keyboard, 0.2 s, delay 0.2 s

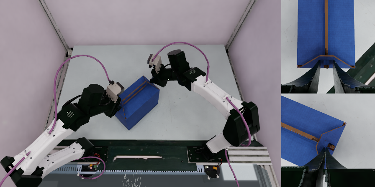R 35 726 483, -79 53 31, 37 1 93, 0. L -123 726 348, 58 60 54, 69 -1 -73, 21. Camera 941, -2 87 49, 100 3 0

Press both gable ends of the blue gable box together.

L> d1
